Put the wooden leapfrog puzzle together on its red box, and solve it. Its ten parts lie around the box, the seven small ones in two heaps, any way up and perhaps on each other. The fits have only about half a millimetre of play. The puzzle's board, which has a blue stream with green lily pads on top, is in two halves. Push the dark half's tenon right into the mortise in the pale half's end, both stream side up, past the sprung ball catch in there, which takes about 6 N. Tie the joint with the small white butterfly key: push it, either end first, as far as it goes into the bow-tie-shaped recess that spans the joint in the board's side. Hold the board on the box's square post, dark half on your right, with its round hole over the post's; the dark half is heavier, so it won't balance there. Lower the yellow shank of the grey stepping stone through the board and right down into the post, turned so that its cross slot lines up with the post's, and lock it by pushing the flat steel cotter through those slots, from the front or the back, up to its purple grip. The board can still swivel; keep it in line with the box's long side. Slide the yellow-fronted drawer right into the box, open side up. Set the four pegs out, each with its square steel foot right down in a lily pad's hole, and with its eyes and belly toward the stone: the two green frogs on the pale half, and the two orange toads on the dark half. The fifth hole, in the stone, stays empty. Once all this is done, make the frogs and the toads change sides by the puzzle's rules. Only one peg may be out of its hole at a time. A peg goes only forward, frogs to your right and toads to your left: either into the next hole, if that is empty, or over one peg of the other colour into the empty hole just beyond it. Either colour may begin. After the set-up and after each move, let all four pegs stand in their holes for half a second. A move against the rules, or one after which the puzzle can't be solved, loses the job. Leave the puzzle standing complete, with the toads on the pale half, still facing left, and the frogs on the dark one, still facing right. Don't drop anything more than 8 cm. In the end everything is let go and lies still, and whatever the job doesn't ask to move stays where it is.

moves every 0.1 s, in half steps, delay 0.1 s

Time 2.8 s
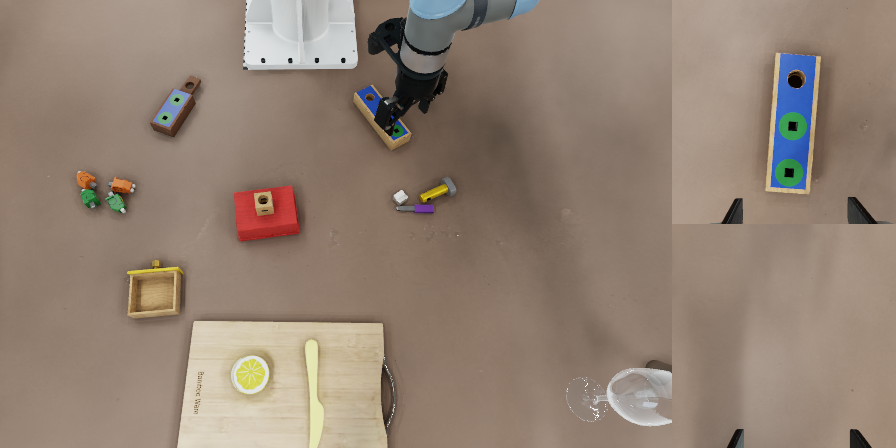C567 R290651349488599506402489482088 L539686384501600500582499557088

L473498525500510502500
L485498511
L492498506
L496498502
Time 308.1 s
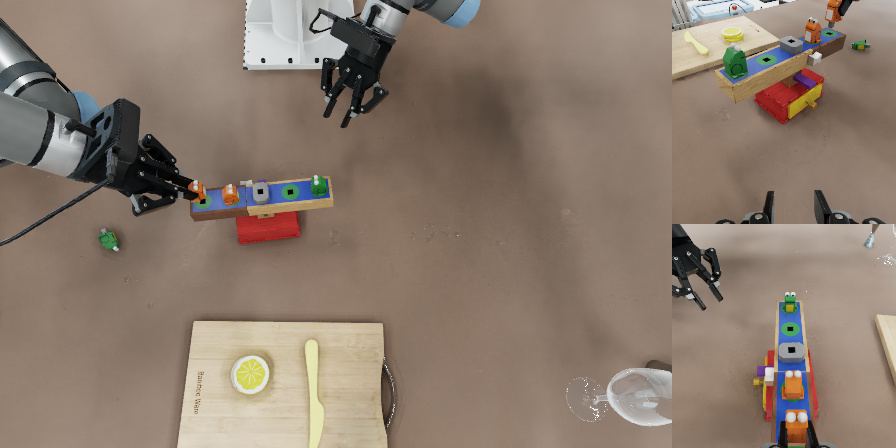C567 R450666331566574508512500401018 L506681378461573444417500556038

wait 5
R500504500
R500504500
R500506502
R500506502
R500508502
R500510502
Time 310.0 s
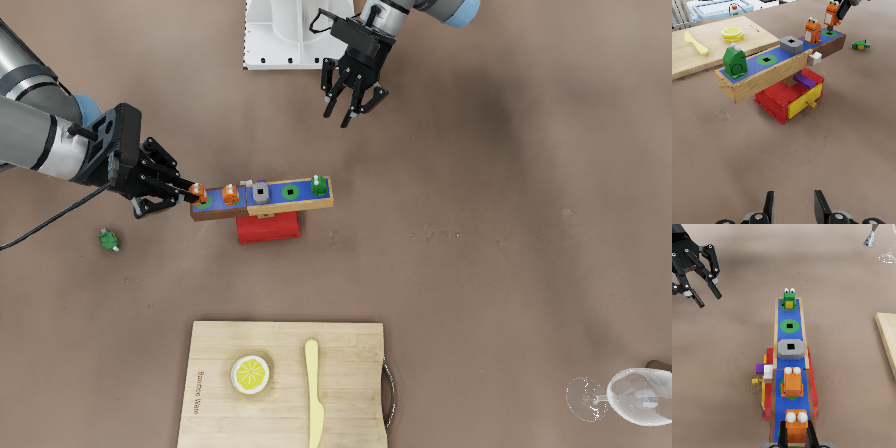C567 R449668331566574507512499401018 L506681378461573444417500556038

R502504502
R502504500
R500504500
R500504500
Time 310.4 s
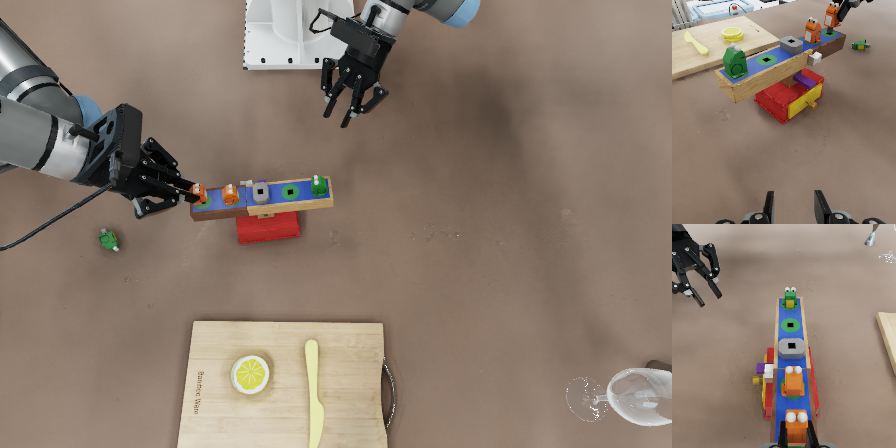C567 R450669331566574508512499401018 L506681378461573444417500556038

R500504500
hold
R500504500
R500504500
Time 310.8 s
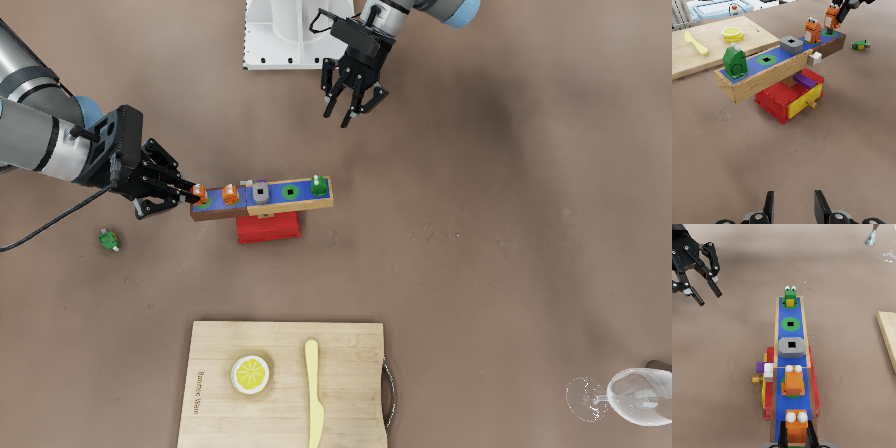C567 R449669331566574508512499401018 L506681378461573444417500556038

R500506500
R500506500
R500506500
R500508500
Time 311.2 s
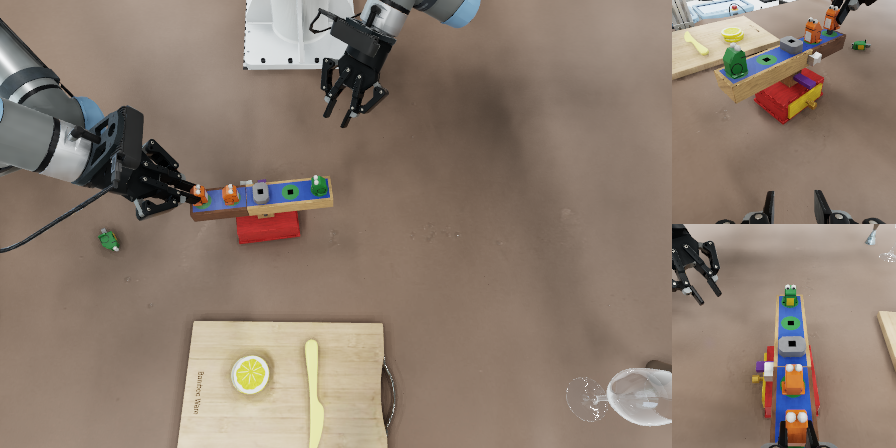C567 R450670331566574508512499401018 L506681378461573444417500556038

R500508500
R500508500
R500508500
R500506500
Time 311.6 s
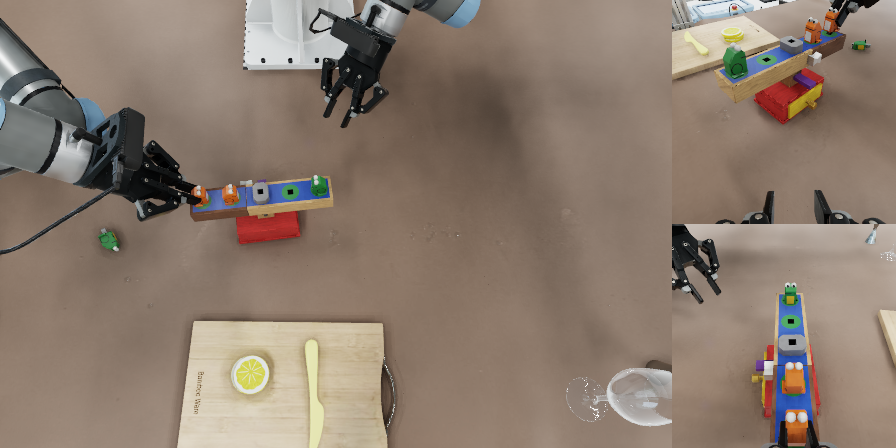C567 R450671331566574508512499401018 L506681378461573444417500556038

R500506500
R500506500
R500506500
R500506500
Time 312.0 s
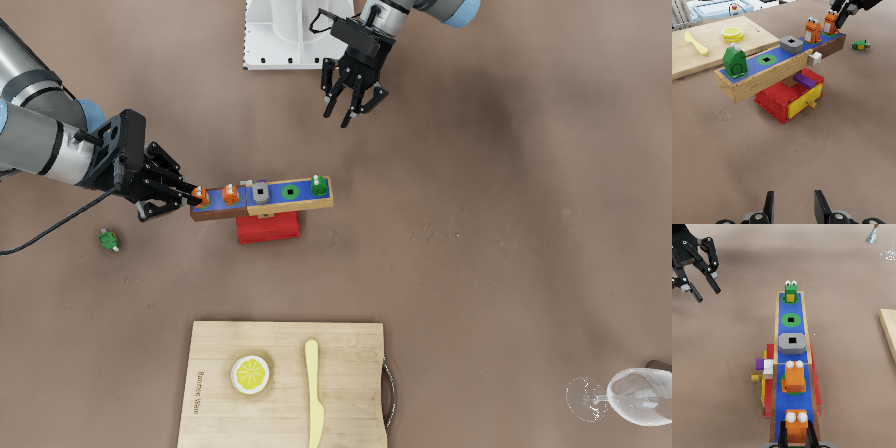C567 R450672331566574508512499401018 L506681378461573444417500556038

hold
hold
hold
hold
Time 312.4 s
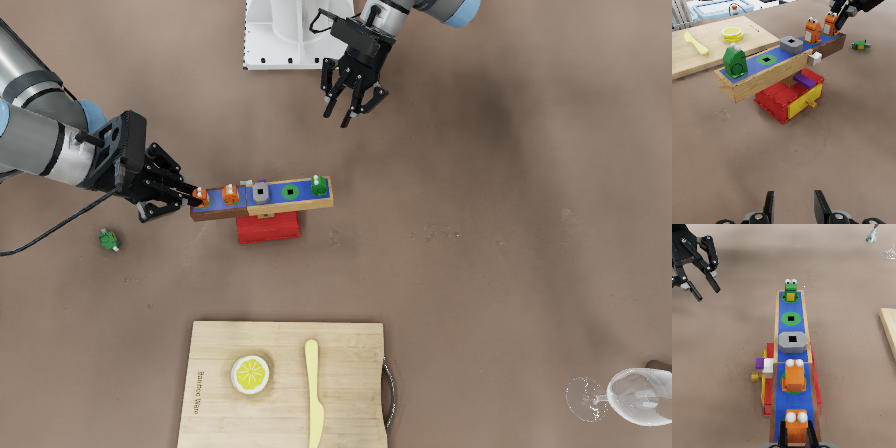C567 R450672331566574508512499401018 L506681378461573444417500556038

hold
R500500500500500502518
R500500500500500502518
R500500500500500502518
R500498500500500500518
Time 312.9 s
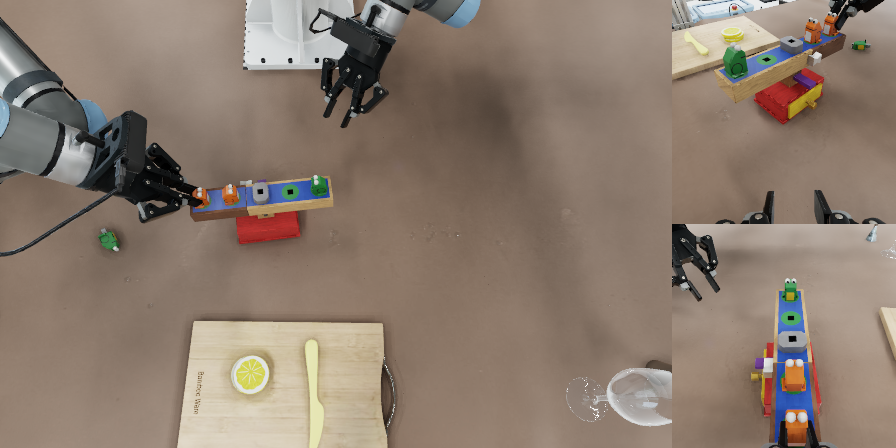C567 R450672331566575508512500401019 L506681378461573444417500556038

R500498500500500500517
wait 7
R482480497
R464460494
R462456494
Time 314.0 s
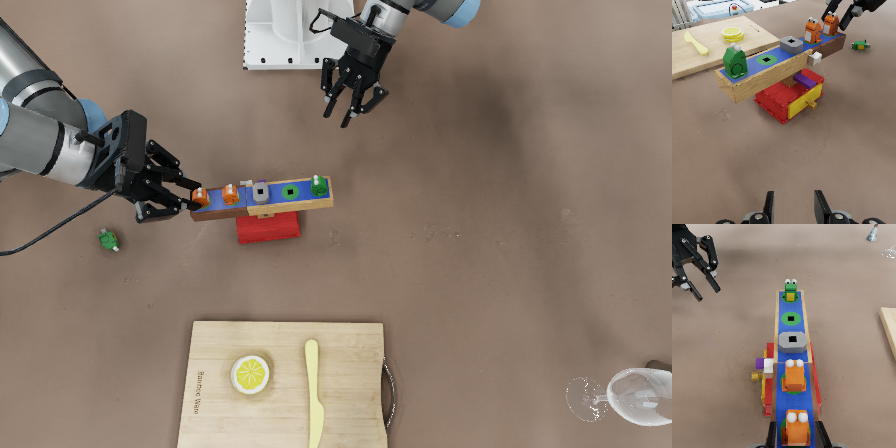C567 R449671331566575508512500401035 L506681378461573444417500556038

R466458495
R476466497
R484470497
R490464500
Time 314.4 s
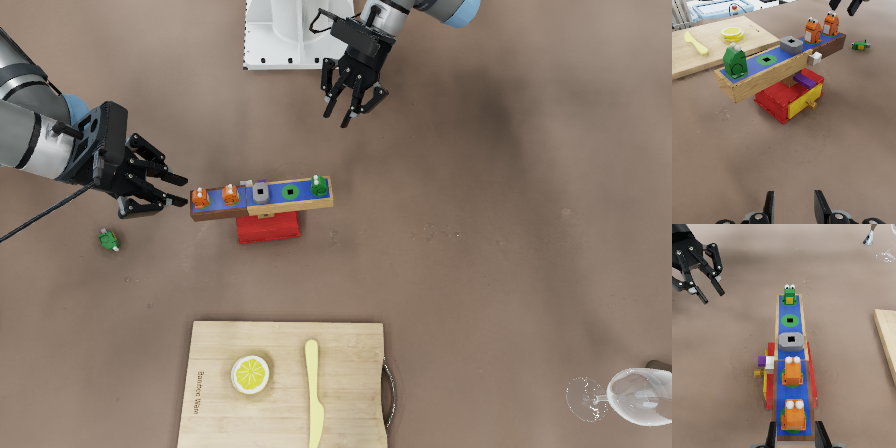C567 R445666330566575508512500401035 L506681378461573444417500556038

R494458500
R496464500
R498474500
R498484500
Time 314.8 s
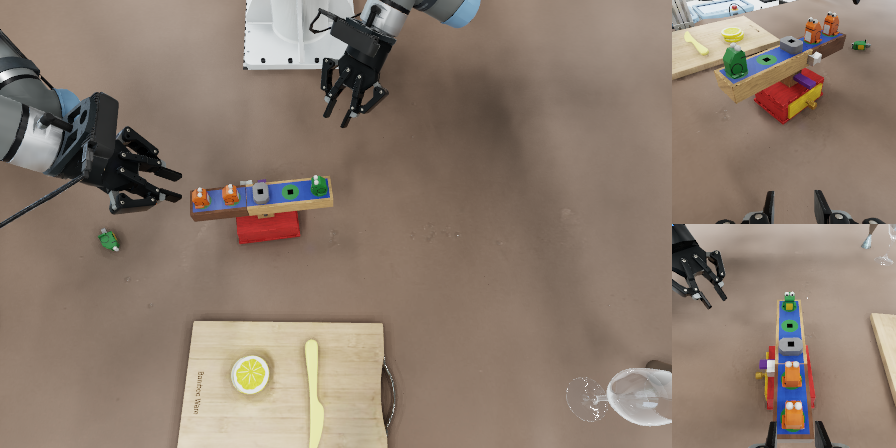C567 R444662330566575508512500401035 L506681378461573444417500556038

R500492500
hold
hold
hold
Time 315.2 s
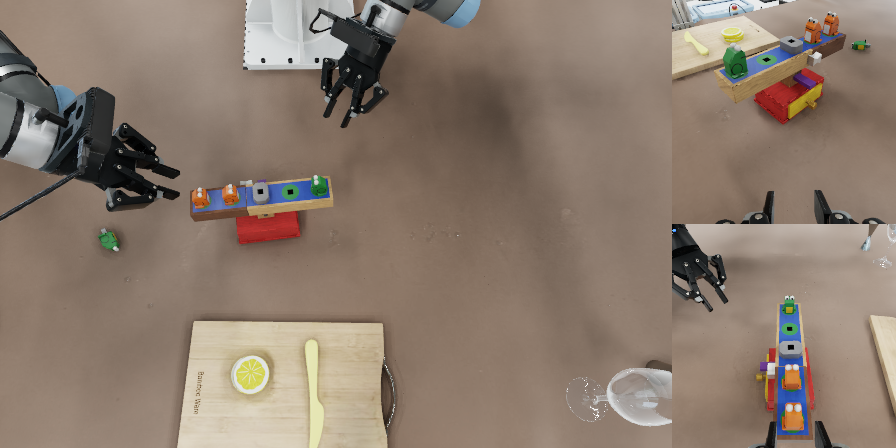C567 R444660330566575508512500401035 L506681378461573444417500556038

hold
hold
hold
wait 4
R500502498502500502500
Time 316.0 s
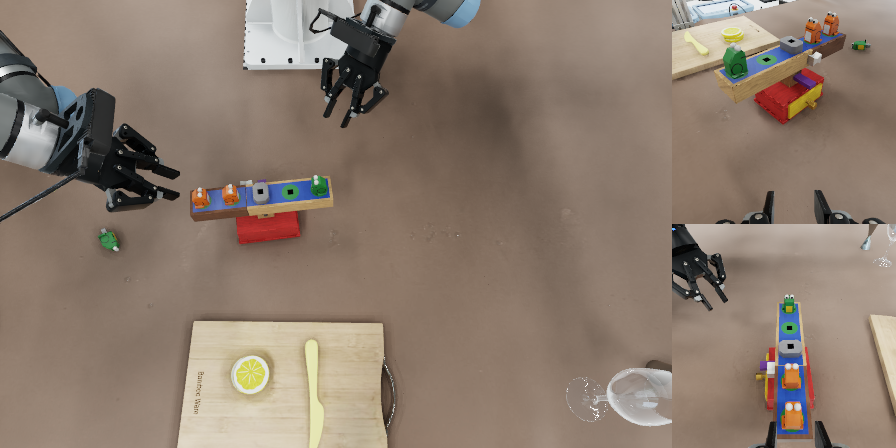C567 R444661330566575508512500401035 L506681378461573444417500556038

R498508492504504504500
R495518482508512510500
R491530470513520517500
R484542457519530525500
R476552449523538533500
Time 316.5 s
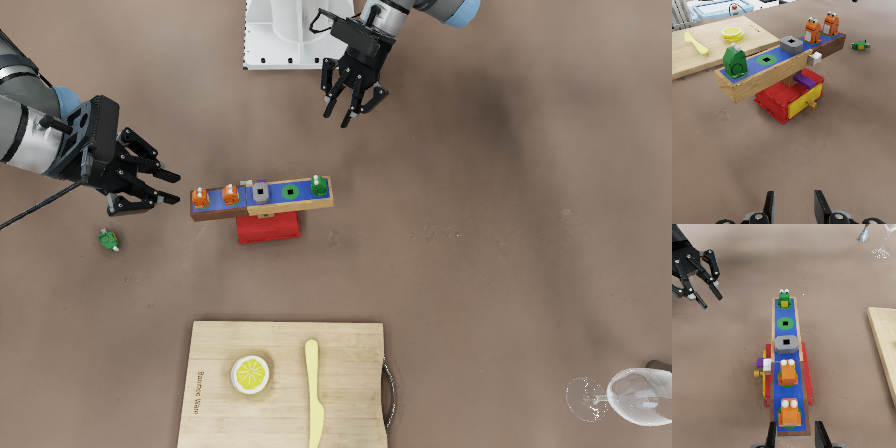C567 R443663328563578507507504400035 L506681378461573444417500556038

R466562442526544539500
R455568440530552545500
R445574442532556549500
R430576445534560556500
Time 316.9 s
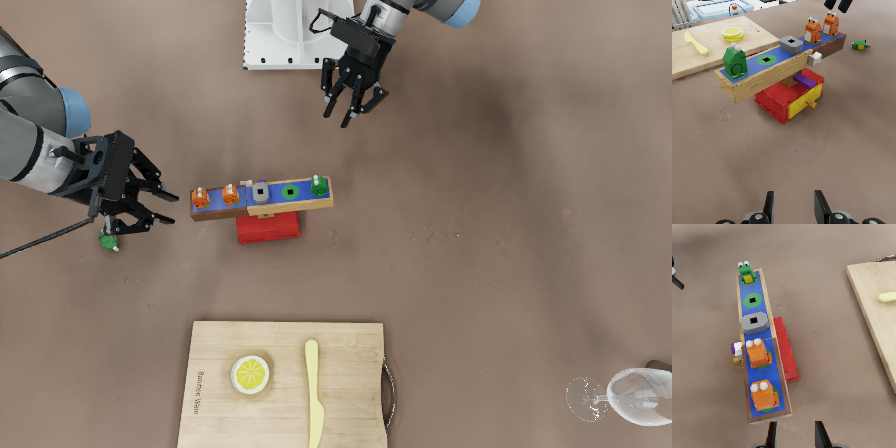C567 R440670322552585506489513401035 L506681378461573444417500556038

R420576452536564558500
R408572460535566562500
R399564472535566564500
R393556483533564564500
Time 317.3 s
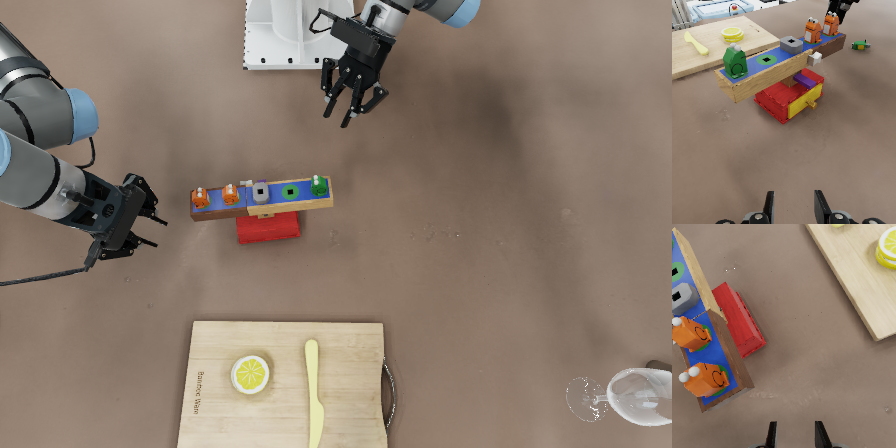C567 R432680316532594508460521411035 L506681378461573444417500556038

R390544495533562564500
R390534505531560561500
R393522513528556557500
R401512520526550553500
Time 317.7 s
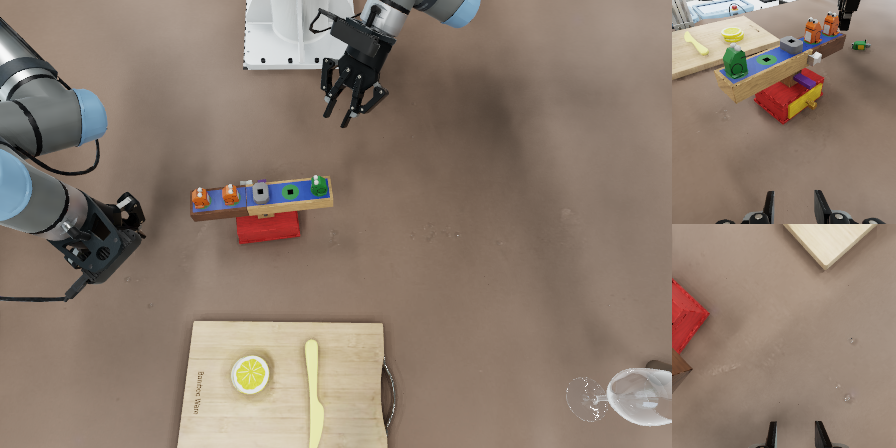C567 R417686315507598518431518430035 L506681378461573444417500556038

R411504524522544549500
R423498525520538543500
R437496521516530535500
R453494516511522525500
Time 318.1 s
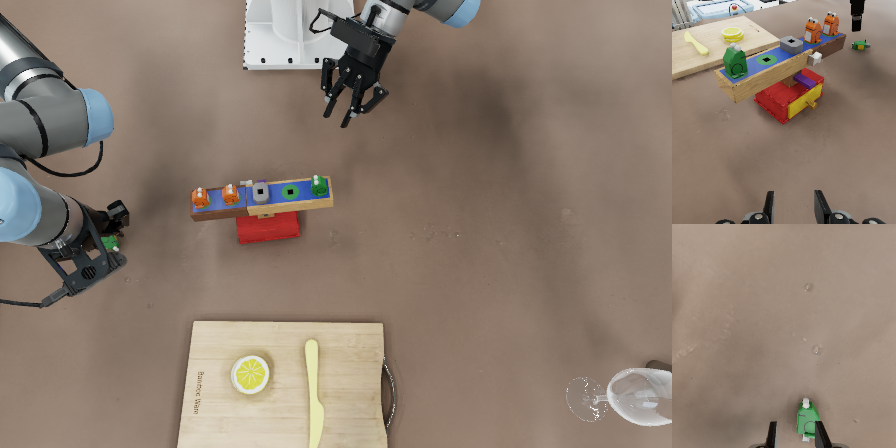C567 R407687318492596527417508444035 L506681378461573444417500556038

R470494511507514516500
R482496505504508510500
R490496502502506506500
R494496500
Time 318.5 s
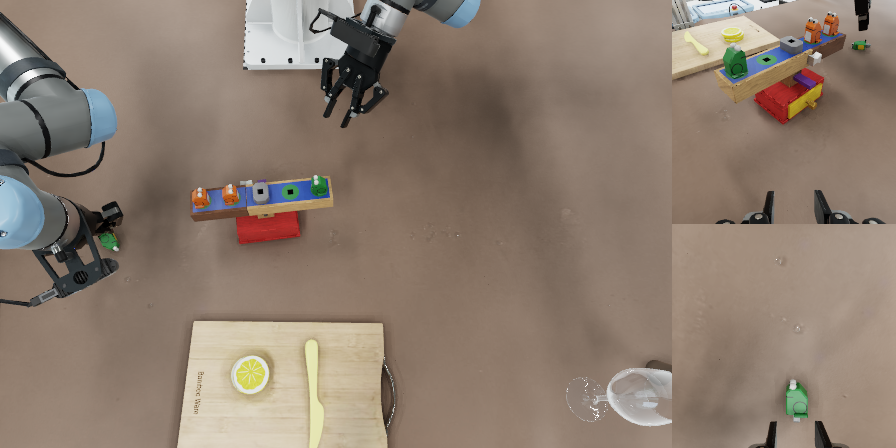C567 R404687320487594530414504449035 L506681378461573444417500556038

R496496498
R498498498
hold
hold
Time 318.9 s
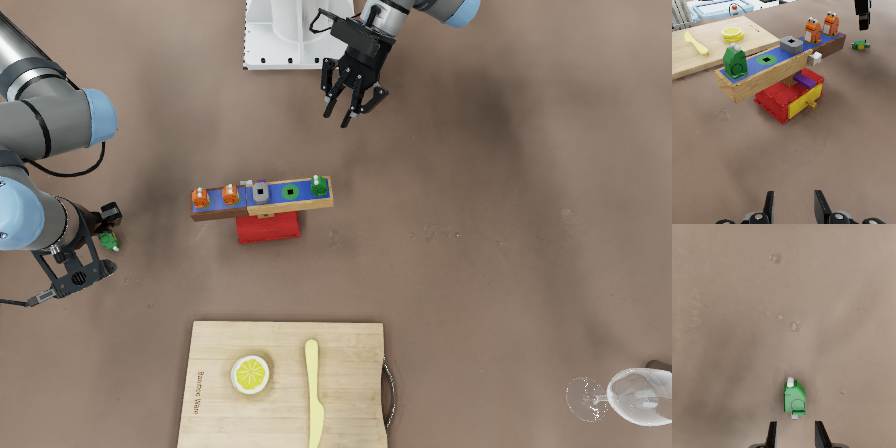C567 R403687320486594530413504450035 L506681378461573444417500556038

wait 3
R500510500
R500520502
R500528502
R500530504
R500532504
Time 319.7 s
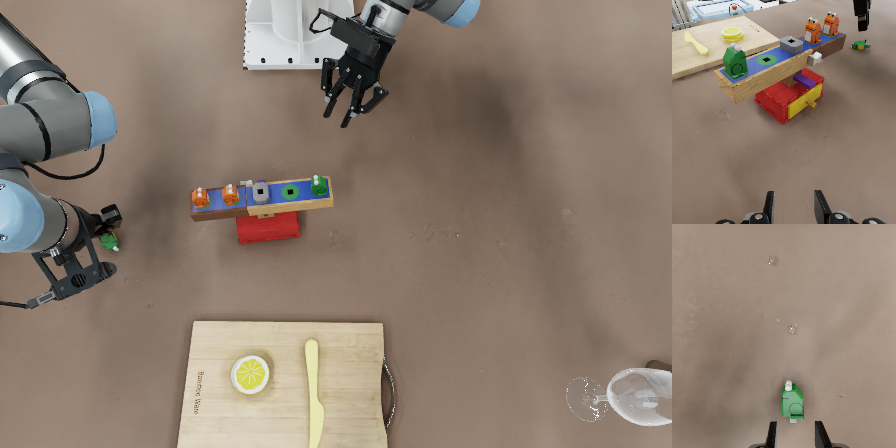C567 R403689319487594530413504450035 L506681378461573444417500556038

R500530504
R500528506
R500526506
R500522506
